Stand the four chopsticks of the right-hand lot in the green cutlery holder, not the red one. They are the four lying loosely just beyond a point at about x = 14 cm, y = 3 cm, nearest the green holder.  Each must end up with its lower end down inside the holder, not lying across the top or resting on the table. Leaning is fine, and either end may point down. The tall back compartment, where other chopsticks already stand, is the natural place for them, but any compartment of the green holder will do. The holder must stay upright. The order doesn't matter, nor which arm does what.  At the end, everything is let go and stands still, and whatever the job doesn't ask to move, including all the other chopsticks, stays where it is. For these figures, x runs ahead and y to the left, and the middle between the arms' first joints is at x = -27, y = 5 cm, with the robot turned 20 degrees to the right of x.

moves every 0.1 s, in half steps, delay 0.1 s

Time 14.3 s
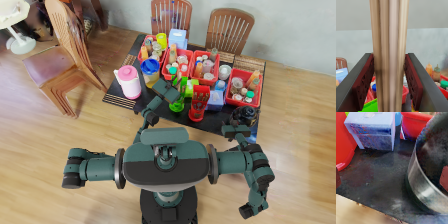C562 R601801388497559580600501503086e615787263 L517737430566486574575503434026e450783315

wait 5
L500520500500498500509
L500538502
L500566502
L498580500
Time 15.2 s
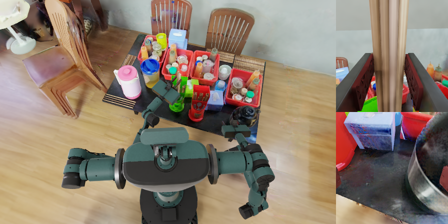C562 R601801388497559580600501503086e615787263 L516741431565485575576503435026e448785313

L500594502500498500500
L500598504
L500602504498496500500
L500604506498494500500
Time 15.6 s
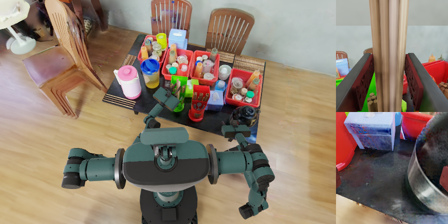C562 R601801388497559580600501503086e615787263 L516761431563485576577503436026e441790311

L500604506498494500500
L500604506498494500500
L500578506
L500552504
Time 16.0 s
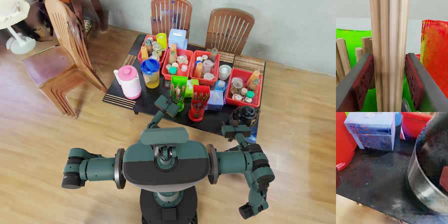C562 R601801388497559580600501503086e615787263 L516783432560486579579502439027e437792311

L500534504
L500524504
L500510502
hold
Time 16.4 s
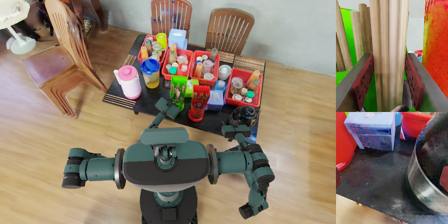C562 R601801388497559580600501503086e615787263 L516789433560486579580502440027e435792313

hold
hold
L500502500500500500514
L498502500500500500512
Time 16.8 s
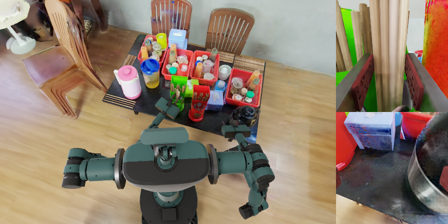C562 R601801388497559580600501503086e615787263 L516789433560486579580502440031e434792313

L485496481500500500505
L474494465
L459496442498500502505
L448492427498500502505
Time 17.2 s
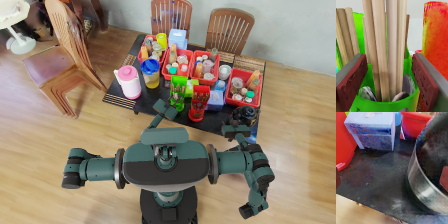C562 R601801388497559580600501503086e615787263 L512788428560486579580502440041e432795308

L455496436
L467500448
L481500473
L496502492
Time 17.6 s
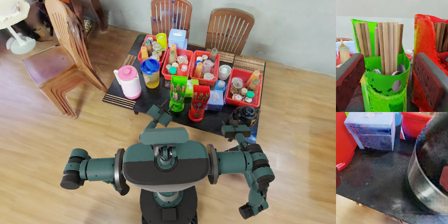C562 R601801388497559580600501503086e615787263 L503787417560487579580501440044e426798295

hold
hold
hold
hold
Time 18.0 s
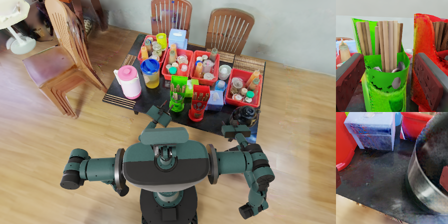C562 R601801388497559580600501503086e615787263 L503787416560487579580501440044e426798293

hold
hold
hold
hold
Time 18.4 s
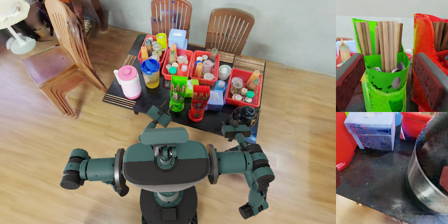C562 R601801388497559580600501503086e615787263 L503787416560487579580501440044e426798293

hold
hold
hold
hold
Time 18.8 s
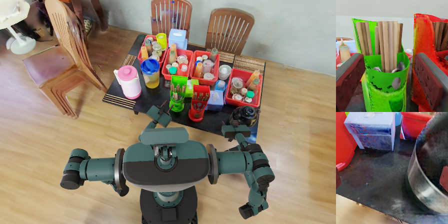C562 R601801388497559580600501503086e615787263 L503787416560487579580501440044e426798293

done
